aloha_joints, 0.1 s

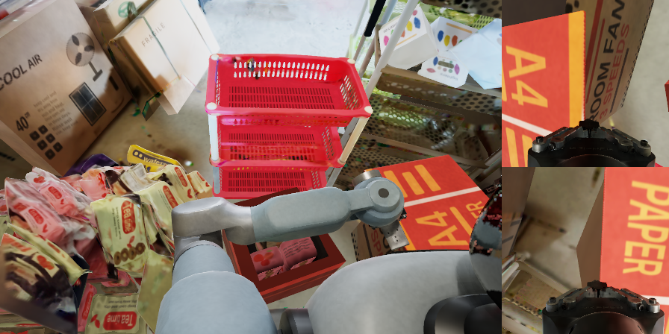R joints 68 25 -142 73 -97 31 40, 425 -557 491, 13 17 -98, -35 93 12, 0. L joints 14 -82 49 -101 54 6 66, 342 -246 483, 23 -53 -82, -11 82 -56, 0. Camera -2 201 1227, 58 -7 -81, -4 -100 6
[0.237, -1.423, 0.847, -1.767, 0.941, 0.101, 1.148, 0.00, 1.189, 0.430, -2.470, 1.266, -1.685, 0.534, 0.701, 0.00]

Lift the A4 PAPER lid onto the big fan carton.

[0.255, -1.445, 0.866, -1.722, 0.965, 0.100, 1.094, 0.00, 1.107, 0.440, -2.451, 1.230, -1.654, 0.498, 0.716, 0.00]
